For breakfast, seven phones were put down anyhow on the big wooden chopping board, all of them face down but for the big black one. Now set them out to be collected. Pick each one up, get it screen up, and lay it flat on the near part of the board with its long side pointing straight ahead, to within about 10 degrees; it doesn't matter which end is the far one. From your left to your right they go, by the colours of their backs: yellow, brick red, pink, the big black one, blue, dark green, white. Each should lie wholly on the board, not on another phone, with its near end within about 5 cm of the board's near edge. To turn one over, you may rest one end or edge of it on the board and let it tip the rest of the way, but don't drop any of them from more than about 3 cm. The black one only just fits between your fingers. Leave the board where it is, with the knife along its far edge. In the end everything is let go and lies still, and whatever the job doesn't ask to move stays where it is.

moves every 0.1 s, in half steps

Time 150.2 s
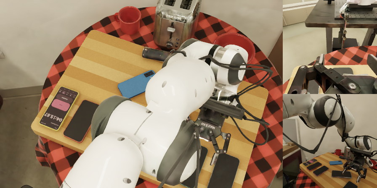C560 R539743335462540416409502542088e503653316

R455456569542556479500
R451482578550568474500
R446508578548572468500
R440526577544572467500
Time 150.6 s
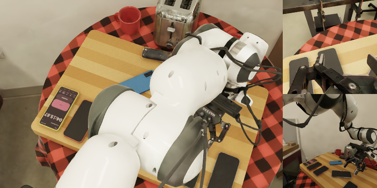C560 R536744350450565443426502567088e503638312

R431542577537570463500
R427550577534568461500
R423556575527564460500
R424560573523560460500
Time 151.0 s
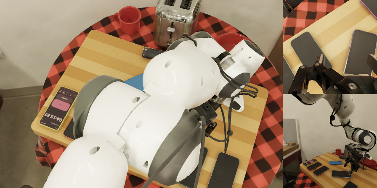C560 R531755365453584474452501588088e499626310

R430562561517550466500
R438562551513544471500
R451554533509530482500
R464546522505520491500
